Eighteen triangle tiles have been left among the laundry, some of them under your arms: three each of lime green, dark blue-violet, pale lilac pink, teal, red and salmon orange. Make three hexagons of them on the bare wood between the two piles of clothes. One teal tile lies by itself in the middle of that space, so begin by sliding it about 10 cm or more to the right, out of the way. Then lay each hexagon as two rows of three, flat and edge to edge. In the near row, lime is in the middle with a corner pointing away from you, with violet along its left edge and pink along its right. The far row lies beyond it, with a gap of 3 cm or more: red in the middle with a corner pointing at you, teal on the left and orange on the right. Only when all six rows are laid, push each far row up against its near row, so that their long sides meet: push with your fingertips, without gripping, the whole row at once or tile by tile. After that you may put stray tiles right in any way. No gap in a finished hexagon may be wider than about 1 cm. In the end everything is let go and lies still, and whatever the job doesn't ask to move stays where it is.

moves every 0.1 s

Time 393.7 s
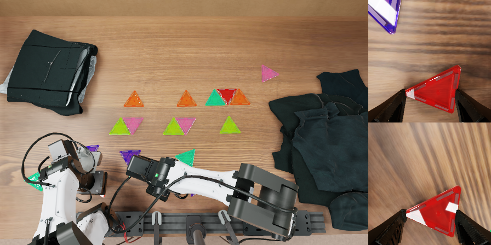C571 R483723277490599505543500590062 L428723273502600497600498499062

R495469508501498502500 L498472513502491501500
R495462515501495503500 L498466522504483502500
R489463531502493507500 L501474534504476502500
R486467543503491509500 L504484542503473502500
R486474536503492508500 L504493532502477501500
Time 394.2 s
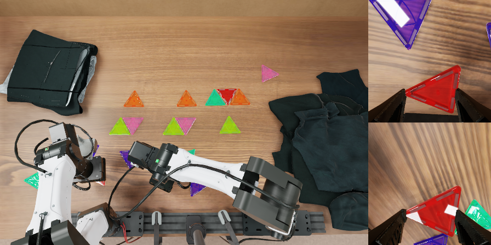C571 R486717285494600504541499591062 L429714282502600497599499516062

R488480534502490507500 L504495534502475501500
R489485535501489505500 L505495539503473501500
R490489532501491505500 L504495536503478501500
R491492535501491504500 L505495536503476501500
R492492536501489504500 L506495540502475501500
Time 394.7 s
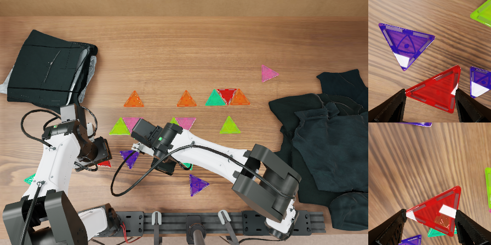C571 R486715296492600503534500594062 L432714295501600496591500541062

R490491532501491504500 L505496535503479501500
R492490535502490504500 L505496537503477501500
R492491538502490504500 L506495540503475501500
R492491533502491504500 L505496535503479500500
R494492536501491504500 L506496535502478500500
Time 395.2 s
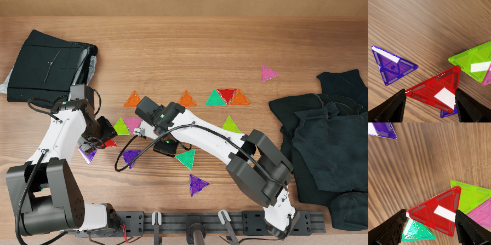C571 R487715308492600502527500596062 L433714308501600497578501562062

R493491538501490504500 L507496539502476500500
R491491534502491505500 L507496535502480500500
R494492536502491504500 L507496534502478500500
R494491537501490504500 L508496537501476500500
R493492533502491504500 L507497532502480500500
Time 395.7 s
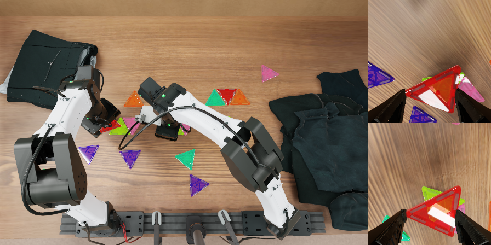C571 R487715321491600501520501598062 L436714323500600499561501580062

R495492537502491504500 L508497533501479500500
R495492538502490504500 L508497537501477500500
R493492534502491505500 L507497534502480500500
R496493536502491504500 L508498533501479500500
R495492539502490504500 L508497535500476500500
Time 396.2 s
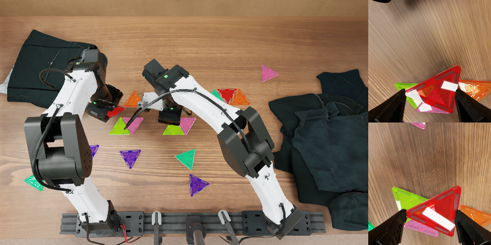C571 R488715333491600499512502599062 L438713336500600498540502592062

R493493535502492505500 L508498533502480500500
R496496534502492505500 L508501531502479500500
R497498532502491504500 L507502528501479500500
R495498530502491504500 L507503528501481500500
R496504524502492504500 L506508520500481500500
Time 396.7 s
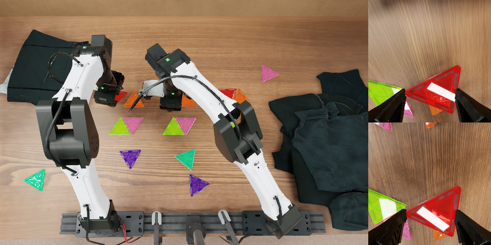C571 R488716344491600499505502600062 L440715347500600499517501599062

R496506519502492504500 L505511514500481500500
R496507515502493504500 L504512511500483500500
R496505514502494504500 L504511510501485500500
R497500511502495504500 L504506509501490500500
R496499510502496504500 L504504508502493500500
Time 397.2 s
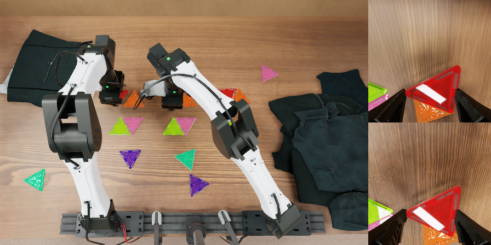C571 R488721346491600497499503600062 L440719349500600497500503600062

R496499510503497504500 L503505507502496500500
R495502509502498504500 L503508505
R496505508502499504500 L504510502
R498507506501499503500 L504512500
R500506503 L503511497
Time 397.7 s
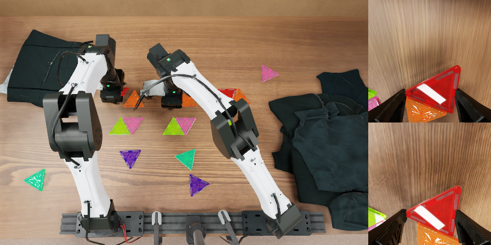C571 R487722347489599499498501600062 L440720352500600501498499600062

R500502503 L503509496
R499500504 L503508495
R499499505500499503500 L503508496
R499499505500499503500 L503508495
R499499505 L503508496
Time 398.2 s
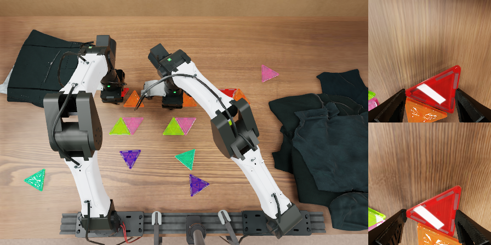C571 R488722347489599498498502600062 L440721352500600500498500600062

R498499504 L503506496
R497499503 L502504498
R497499502
R497498503
R498498502
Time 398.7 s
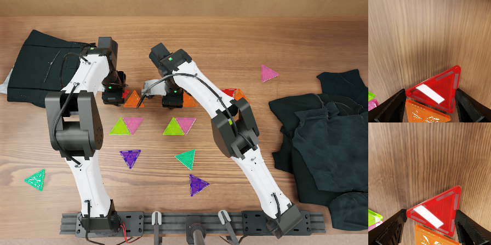C571 R487723348487599498497501600062 L441723351500600499497501600062

R499498501
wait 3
R503499501 L502500500
R505499503 L504500500
R508499505 L506500500
R508499505 L506500499
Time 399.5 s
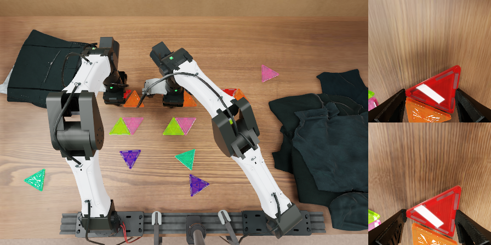C571 R488723349487599499498501600062 L442723351500600499498501600062

R508499505 L505500499
R507499505 L505499500
R505499503 L503498500
R503500502 L502498501
R502501500 L501498500
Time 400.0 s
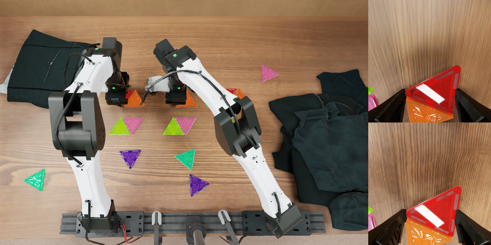C571 R490722351487599500498500600062 L444723351500600499498501600062

R502501499
R502501499
R502501499
R502501499
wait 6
R500501499500499499524 L500499501500501500524
R500501499500499499524 L500499501500501500524
R500501500500500499513 L500499501500501500513
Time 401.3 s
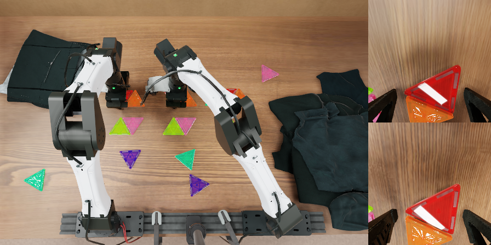C571 R490722351487599499497501600085 L444723351500600499497501600084

L500499502
L500499502
R499498501 L500499502
R497491505503500501500 L500494506502501500500
R495485507504500503500 L500489510504500500500
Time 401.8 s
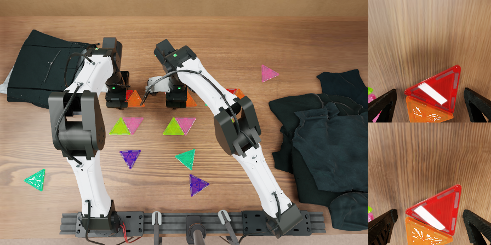C571 R490723351487599499497501600085 L444723351500600499497501600084

R496477506504500502500 L500478510504500500500
R498472503503500501500 L500469508504500500500
R496466495501500500500 L494460497502508500500
R495465488499499498500 L488452487501516499500
R489476482500499497500 L478457481503521499500
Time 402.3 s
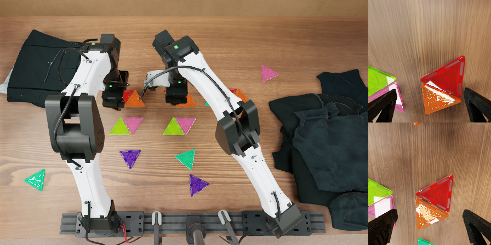C571 R491710350487599498497501600085 L443715347500600494506506600084

R482490480 L471467481506522499500
R481499475 L467482475505520500500
R483493473501501498500 L467493470502520500500
R484481476504502500500 L468497468501521500500
R484474480505502501500 L469496469501520500500
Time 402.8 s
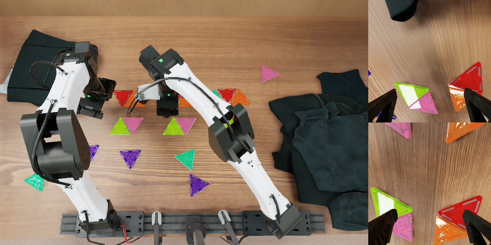C571 R484715339492600494494505600085 L432710336501600496529503596084

R484475478505502501500 L469495470502520500500
R484480477504502500500 L469495469503521500500
R485484477504502499500 L470495470503521500500
R484485477504501500500 L469495469502521500500
R484485476504501500500 L469496469502522501500
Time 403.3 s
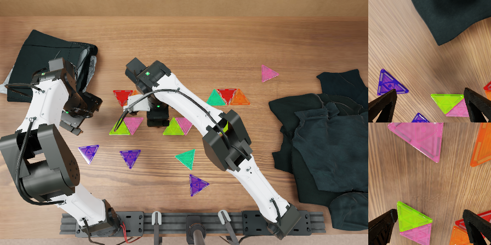C571 R478715331495600495494505600085 L421710325502600497547502588085

R486483477504502501500 L471497470502521501500
R485483477504502501500 L470497469502522501500
R485484477504502501500 L469497468502522501500
R485486478504502501500 L470498469502521501500
R484487477504502500500 L470498469502522501500
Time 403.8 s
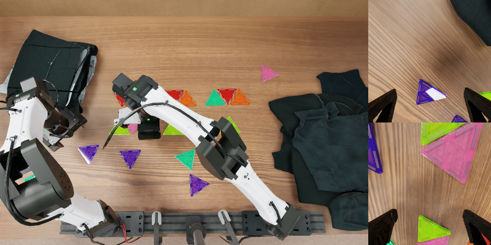C571 R471716320497600495493505600085 L408711311502600497567500574085

R484487476504502500500 L470498468502523501500
R485487477504502501500 L471498469502522501500
R485488477504502501500 L471498469502523501500
R486488477504502500500 L471499468501523502500
R485487478504502501500 L472499468501522502500
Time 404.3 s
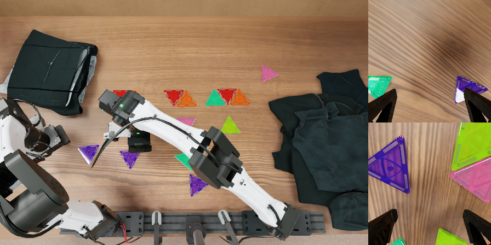C571 R465717311499600496492504600085 L397712298503600498582499557085

R485487477503501501500 L472501468501523502500
R484486477503501500500 L471502467501523502500
R484486479503502501500 L472503467501523502500
R483489481504502501500 L475501469501522501500
R487496483502502499500 L479500473500521501500
